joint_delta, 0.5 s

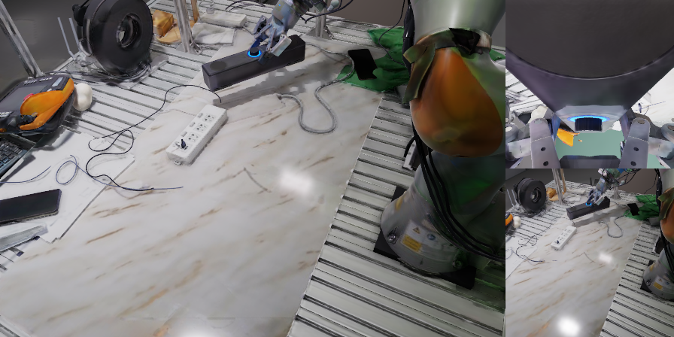R joints -48 54 -1 -69 46 76 57, 574 -306 123, 41 56 -72, -82 58 -2, 60. Camera 84 569 750, 35 -57 -74, -88 -47 -5

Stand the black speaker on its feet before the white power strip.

R499363581241558359205478
